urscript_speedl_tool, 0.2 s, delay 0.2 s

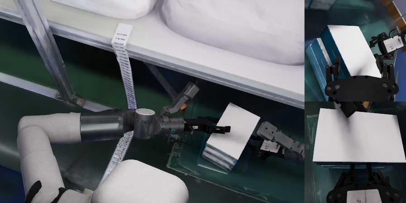R 321 1148 402, -58 68 45, 49 -15 86, 23. L 217 1120 451, 95 29 12, 30 -69 -66, 70. Camera 1279, 0 90 43, 100 0 0

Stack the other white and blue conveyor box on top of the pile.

speedl(in_tool([-0.017, -0.006, 0.011, 0.00, 0.00, 0.00]), a=5) # right
rq_move(167) # right
speedl(in_tool([-0.008, -0.015, 0.002, 0.00, 0.00, 0.00]), a=5) # left
rq_move(0) # left
